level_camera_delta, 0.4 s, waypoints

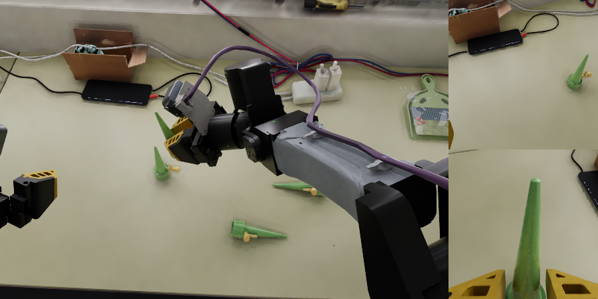R -86 555 376, -85 48 23, 27 2 96, 22. L -291 484 283, 36 48 80, 91 0 -41, 93. Camera 699, 0 84 54, 100 0 0

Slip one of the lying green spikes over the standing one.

R474479502511487529481 L503500499500501498500
